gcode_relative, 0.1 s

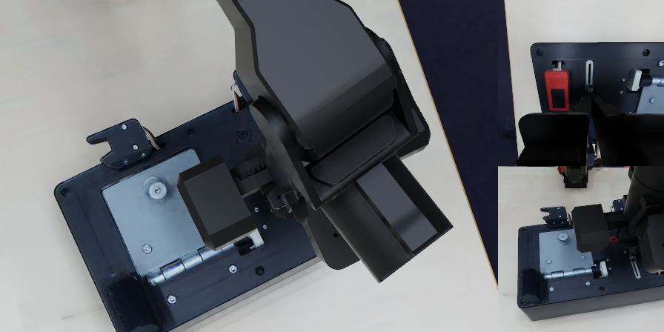R 285 104 97, 0 0 -100, 17 -98 0, 0. Camera 405 27 764, -21 6 -98, 28 96 0

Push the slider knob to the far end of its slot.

G91 G1 X3.0 Y0.6 Z-0.4
